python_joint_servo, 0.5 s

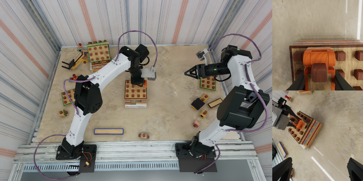R joints -18 98 87 -78 -54 -42, 341 -278 216, 27 76 -59, 50 -63 -59, 69. L joints -40 131 125 -74 13 50, 348 -34 118, 0 -27 -96, -100 2 0, 31. Camera -113 -6 845, 49 0 -87, -2 -100 -1
right.servo_j([-0.314, 1.712, 1.516, -1.353, -0.940, -0.728])
right.gripper.move(0.069)
left.servo_j([-0.705, 2.279, 2.180, -1.291, 0.219, 0.871])
left.gripper.move(0.031)

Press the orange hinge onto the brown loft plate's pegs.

right.gripper.move(0.070)
left.servo_j([-0.707, 2.272, 2.161, -1.278, 0.208, 0.880])
left.gripper.move(0.000)
